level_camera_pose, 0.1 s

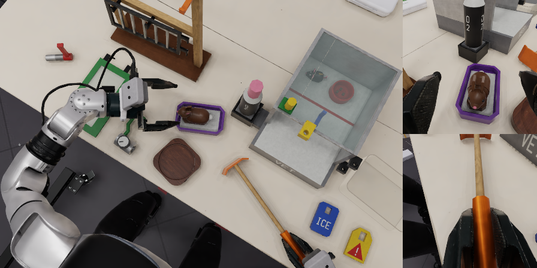R 186 821 -34, -52 41 75, 82 0 57, 17. L -59 744 244, 96 26 9, 10 0 -100, 77. Camera 849, 0 97 24, 100 0 0
R547705242448541575582500557017 L485686311596526509510500400077

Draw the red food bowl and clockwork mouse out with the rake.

R546703242448541575582500557000 L485686311596526510510500400076
